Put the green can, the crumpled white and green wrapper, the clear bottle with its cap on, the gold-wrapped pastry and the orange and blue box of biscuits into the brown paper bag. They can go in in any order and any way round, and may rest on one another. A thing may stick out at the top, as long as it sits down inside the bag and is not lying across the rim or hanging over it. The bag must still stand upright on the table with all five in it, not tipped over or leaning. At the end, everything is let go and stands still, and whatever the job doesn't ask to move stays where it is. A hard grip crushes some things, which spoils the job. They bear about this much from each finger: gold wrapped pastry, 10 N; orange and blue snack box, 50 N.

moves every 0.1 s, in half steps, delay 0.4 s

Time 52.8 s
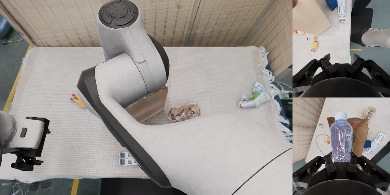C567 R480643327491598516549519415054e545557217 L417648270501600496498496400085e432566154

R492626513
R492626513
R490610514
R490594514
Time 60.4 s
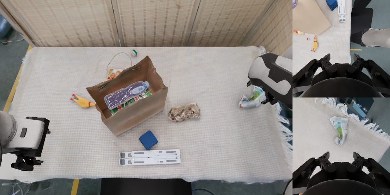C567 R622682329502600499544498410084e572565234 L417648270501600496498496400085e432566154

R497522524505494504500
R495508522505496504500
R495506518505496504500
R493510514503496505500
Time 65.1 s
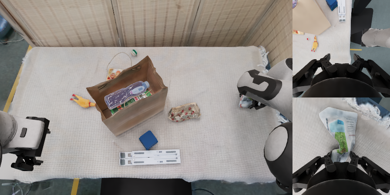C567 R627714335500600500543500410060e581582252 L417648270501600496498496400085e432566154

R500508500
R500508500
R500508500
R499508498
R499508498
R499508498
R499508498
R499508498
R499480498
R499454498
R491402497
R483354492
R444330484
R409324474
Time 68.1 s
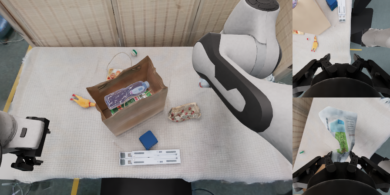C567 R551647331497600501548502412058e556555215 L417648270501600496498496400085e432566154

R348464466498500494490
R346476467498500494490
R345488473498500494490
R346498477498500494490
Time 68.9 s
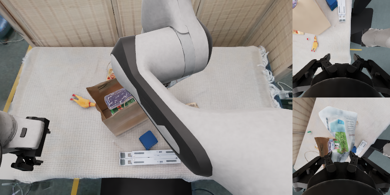C567 R499634323497600501550503413058e548555213 L417648270501600496498496400085e432566154

R448494501500500493490
R484492505500502493490
R508490504499502491490
R518488502502500492490
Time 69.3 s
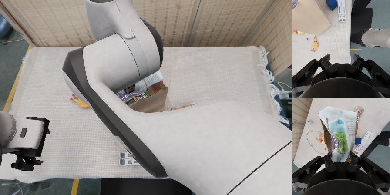C567 R475636320497600500550502413057e544558220 L417648270501600496498496400085e432566154

R519488500502500492490
R519490497502500492490
R517492496502500492490
R512494497
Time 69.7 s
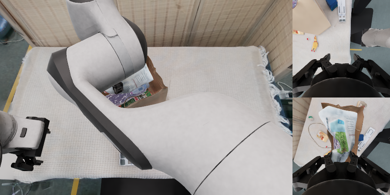C567 R471636321496600499549501413057e542559223 L417648270501600496498496400085e432566154

R507496496
R502496496
R502496496
R502498496
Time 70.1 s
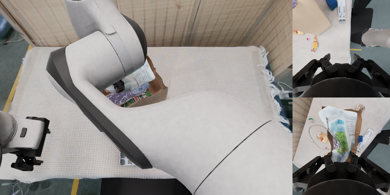C567 R473635321500600500549500413057e542559223 L417648270501600496498496400085e432566154

hold
hold
hold
hold
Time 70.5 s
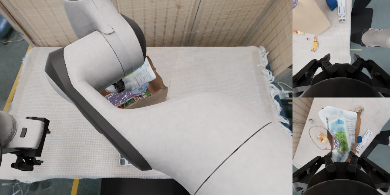C567 R473635321501600500549500413057e542559223 L417648270501600496498496400085e432566154

hold
hold
hold
hold
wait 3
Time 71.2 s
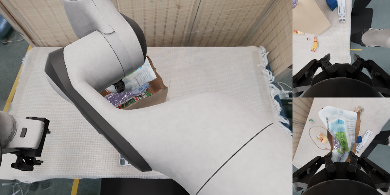C567 R473635321501600500549499413056e542559223 L417648270501600496498496400085e432566154

R498528501
R498558504
R496594505
R496620508
R494636509
R492642510
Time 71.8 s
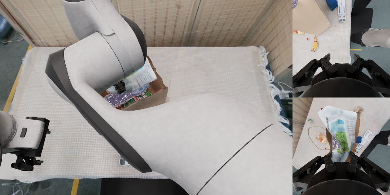C567 R474637320501600499549499413056e542559223 L417648270501600496498496400085e432566154

R491642511
R491638511
R489620512
R489604512
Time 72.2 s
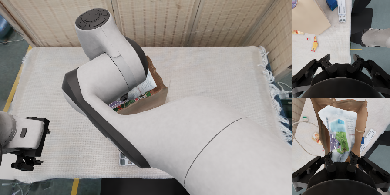C567 R474655319501600499549499413056e541561226 L417648270501600496498496400085e432566154

R488584515
R488570515
R488546515
R487528513
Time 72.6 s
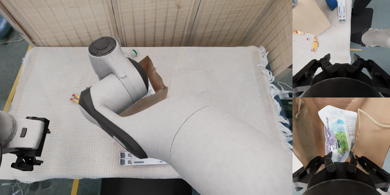C567 R475674319502600499550498413056e539564231 L417648270501600496498496400085e432566154

R487514513
R487510513
R488508515
R488508515
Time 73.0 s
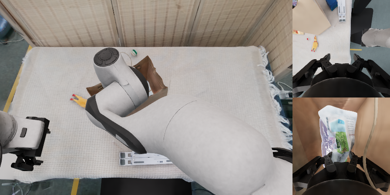C567 R475682319502600499550498413056e538566234 L417648270501600496498496400085e432566154

R491508511
R492506510
R494504509
R496500508
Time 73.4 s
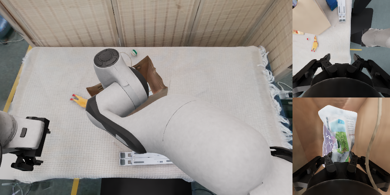C567 R474682319501600500549499413055e538566235 L417648270501600496498496400085e432566154

R496498508
R498498504
hold
hold
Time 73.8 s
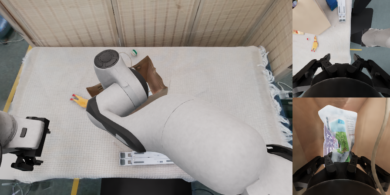C567 R474683320501600500549500413055e538567236 L417648270501600496498496400085e432566154

hold
hold
hold
hold
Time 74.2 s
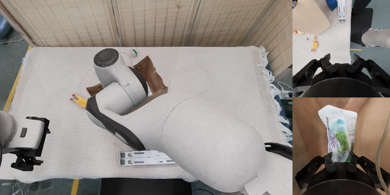C567 R473683321500600500549500413055e538567236 L417648270501600496498496400085e432566154

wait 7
R501500497498500501514
R501500497500500500513
R501498497500500500513
R501498497500500500508
hold
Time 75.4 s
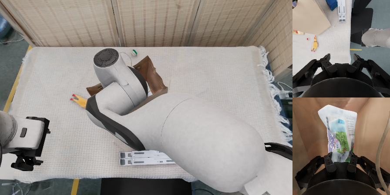C567 R473683321500600500549500413055e538567236 L417648270501600496498496400085e432566154

hold
hold
hold
hold
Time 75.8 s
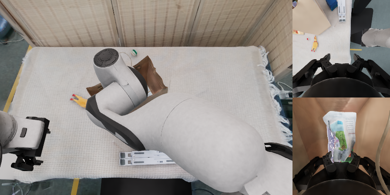C567 R473683321500600500549500413068e538567236 L417648270501600496498496400085e432566154

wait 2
R502472496
R504446492
R503396493
R501356494
R514334507
R529328519499498506500
R558342536497496507500
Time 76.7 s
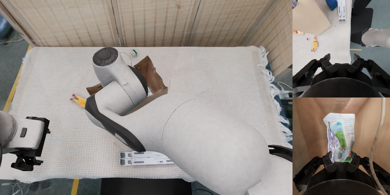C567 R474678320502600500549499413068e539565233 L417648270501600496498496400085e432566154

R579358551497494507500
R610392547496498505500
R631418535494500506500
R648456510494504506500
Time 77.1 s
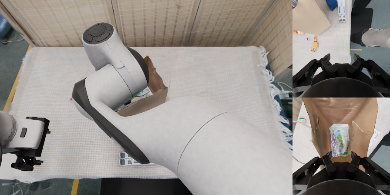C567 R480649323503600502547500412068e543560224 L417648270501600496498496400085e432566154

R656480490497506507500
R663498474497508507517
R667506462499508506517
R664518459501508504515
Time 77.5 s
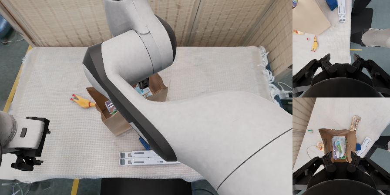C567 R497637328502600501545500411068e547557219 L417648270501600496498496400085e432566154

R661530461502508506506
R634572467504510507500
R610610475504512507500
R570648483504510507500
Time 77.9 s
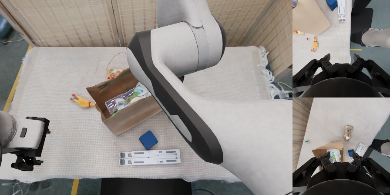C567 R524636325503600499538498408085e552555211 L417648270501600496498496400085e432566154

R541670490503510505500
R524680496503508505500
R517684503503510505500
R515682509505512504500
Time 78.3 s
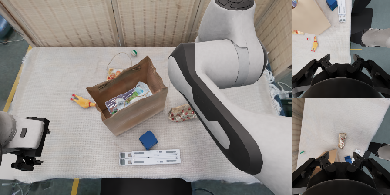C567 R544648320502600498530498405085e554554207 L417648270501600496498496400085e432566154

R515680512504512502500
R512652514504508502500
R508626516504506502500
R506580520
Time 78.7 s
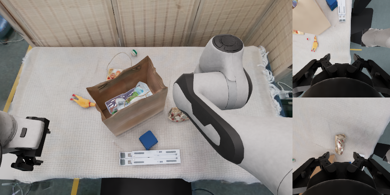C567 R548674318501600498526498403085e555555214 L417648270501600496498496400085e432566154

R504542521
R504516521
R504504521
R506502520
